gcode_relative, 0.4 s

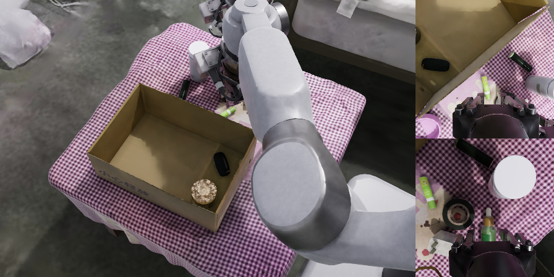R 602 -189 13, 0 0 -100, 79 -62 0, 47. L 555 -52 75, 20 -12 -97, 81 -54 24, 26. Camera 284 457 869, 27 -43 -86, -85 -53 0

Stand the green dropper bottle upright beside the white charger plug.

T1 G91 G1 X-0.6 Y0.3 Z0.5 A0.0 B0.0 C0.0 S45.9
T2 G91 G1 X-2.8 Y3.9 Z30.2 A1.9 B-0.3 C-15.6 S26.9
